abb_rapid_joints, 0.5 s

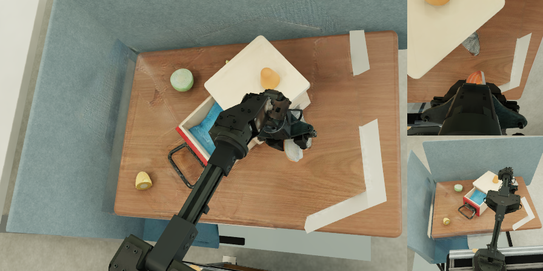R joints -17 16 3 -10 70 -21, 319 -125 110, -14 -13 -98, 12 -99 11, 27. Camera 163 -243 784, 22 38 -90, 14 -92 -35
MoveAbsJ [-16.9,16.1,3.5,-10.0,70.3,-20.6], vmax, fine, tool0;
g_MoveTo 27.4;

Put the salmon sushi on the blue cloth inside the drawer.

MoveAbsJ [-3.5,7.5,5.0,-7.5,70.2,-4.3], vmax, fine, tool0;
g_MoveTo 20.9;
